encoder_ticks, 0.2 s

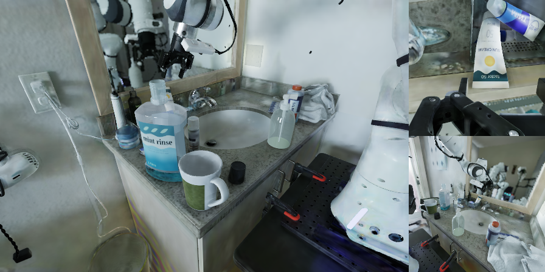R joints 22 20 -23 -103 26 140 -14, 720 42 182, 34 17 -92, 1 98 19, 83. Camera 49 535 379, 61 -61 -50, -71 -70 -1
2299,2272,1788,872,2348,3641,1884,83

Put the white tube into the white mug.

2284,2317,1799,920,2365,3629,1872,82
